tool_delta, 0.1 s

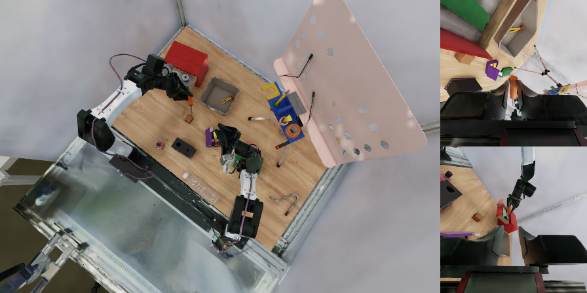R 2 846 201, -90 -11 42, 28 -89 37, 34. L -132 897 374, 73 68 7, 59 -69 42, 19. Camera 1087, 1 99 15, 100 -1 0

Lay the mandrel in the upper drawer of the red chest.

R498486498501500504499 L538498487505521491481
